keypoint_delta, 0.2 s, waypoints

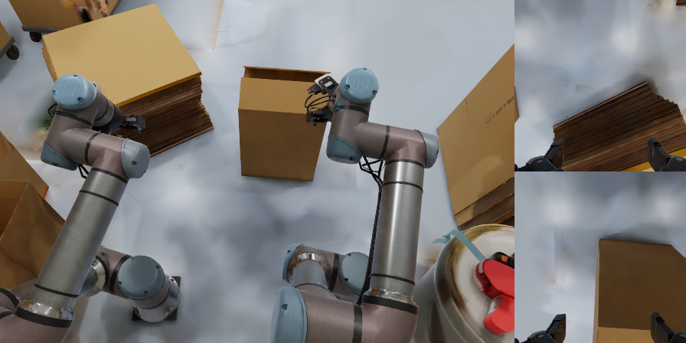R 220 785 718, 0 88 48, -100 0 0, 87. L -381 799 697, -2 89 45, -100 0 -3, 88. Camera 1211, 1 82 57, 100 -1 0

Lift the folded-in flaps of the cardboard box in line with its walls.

R518524512494513484485503483
